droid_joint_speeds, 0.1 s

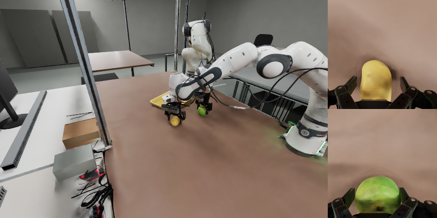R joints 47 30 14 -119 -16 149 68, 269 -8 31, 0 0 -100, 10 -99 0, 84. L joints -39 55 -10 -74 14 127 -88, 519 -5 16, 1 1 -100, 59 -81 0, 84. Camera 964 732 624, -38 -78 -50, -90 44 -1

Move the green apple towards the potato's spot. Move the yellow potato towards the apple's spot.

[0.00, 0.00, 0.00, 0.00, 0.01, 0.00, -0.01, 0.00, 0.00, 0.00, 0.00, 0.01, 0.00, -0.01, 0.00, 0.00]
